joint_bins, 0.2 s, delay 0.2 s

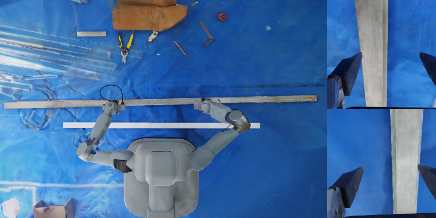R joints 21 40 -119 95 36 -23 -15, 312 -331 89, 1 0 -100, 100 1 1, 74. L joints 62 -36 2 -94 32 24 66, 303 350 90, 0 0 -100, -100 -2 0, 75. Camera 387 -6 2408, -5 -1 -100, -1 -100 1

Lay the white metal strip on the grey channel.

126 119 123 139 125 125 137 190 146 136 124 116 125 132 116 191
